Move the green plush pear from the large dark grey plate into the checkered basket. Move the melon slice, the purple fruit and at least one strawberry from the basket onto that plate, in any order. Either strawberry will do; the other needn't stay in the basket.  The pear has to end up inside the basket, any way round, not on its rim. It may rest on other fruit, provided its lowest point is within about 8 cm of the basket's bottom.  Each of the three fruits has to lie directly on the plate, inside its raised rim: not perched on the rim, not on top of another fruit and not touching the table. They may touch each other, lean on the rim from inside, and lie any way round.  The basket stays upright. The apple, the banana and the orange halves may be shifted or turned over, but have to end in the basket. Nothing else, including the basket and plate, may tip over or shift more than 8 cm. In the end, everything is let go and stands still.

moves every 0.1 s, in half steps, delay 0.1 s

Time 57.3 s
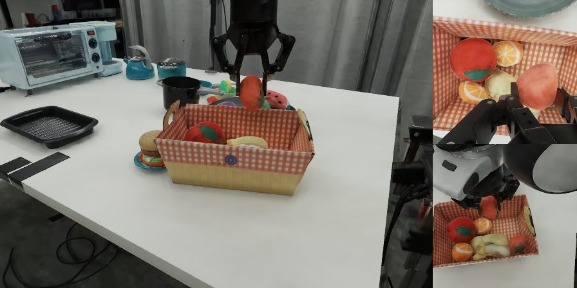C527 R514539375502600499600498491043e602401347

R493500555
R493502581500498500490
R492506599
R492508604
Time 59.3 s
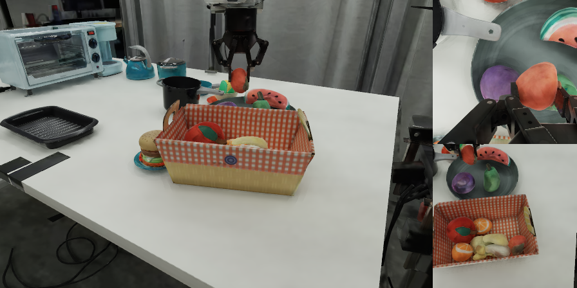C527 R514551431500600497600500494042e594419374

R488570519506498501490
R488558519507498499490
R488552519507498499490
R489548517507498499490
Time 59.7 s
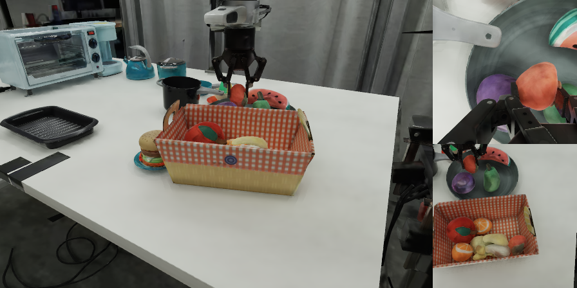C527 R513560431500600496600500494042e591425377

R490542515509498500490
R492536516509498500490
R493534514509500500490
R493532514509500500490
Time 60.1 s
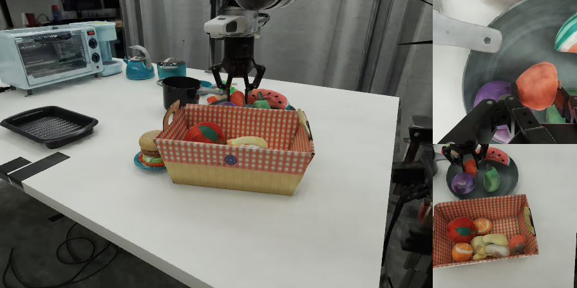C527 R513565432500600496600500495042e590427379

R491532513507500499490
R492534512507500499490
R492530512508498497490
R492524512510498498518
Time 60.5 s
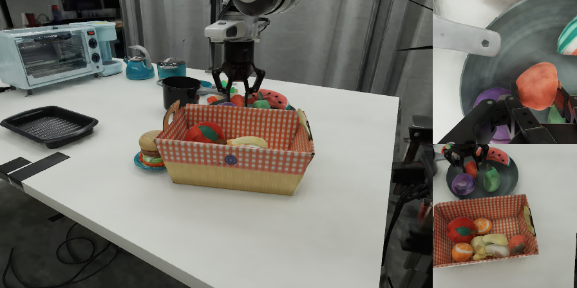C527 R513567432499600496600500494042e589429380

R491518513510498498518
R491514513509500500518
R492512512509500500512
R492512512509500500500
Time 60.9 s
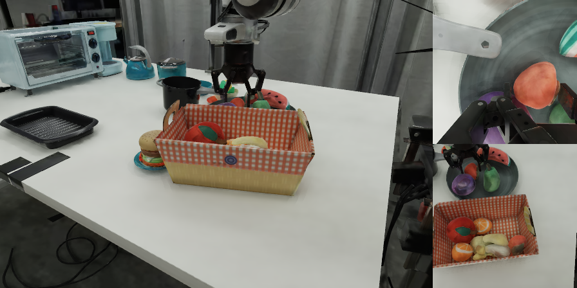C527 R513568432499600496600500495058e589430380

R493514510507500499500
R495514511507500499500
R495514511508500497500
R495514511508500497500
R495514511508500497500
R495514509508500497500
R495514509508500497500
R494512508507500499500
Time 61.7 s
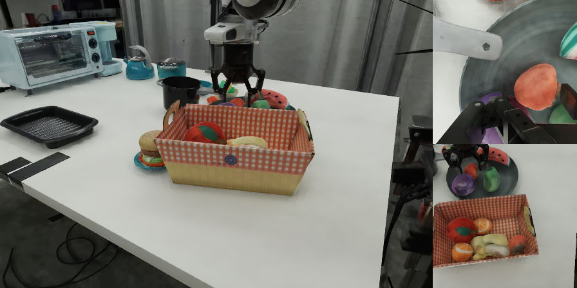C527 R513568433500600497600500495060e588430380

R492510507506502501500
R494510508506502501500
R495508506506502501500
R496508507
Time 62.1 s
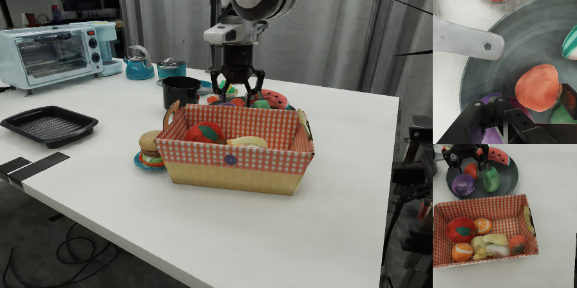C527 R513569433500600497600500496060e588430380

R496508507
R497508505
R497508505
R497508505
R497508505
R497508505
R498508504
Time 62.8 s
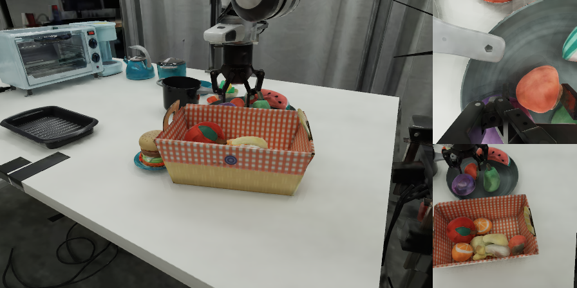C527 R512569433499600498600501495060e588430380

R497506501
R498504499
hold
hold
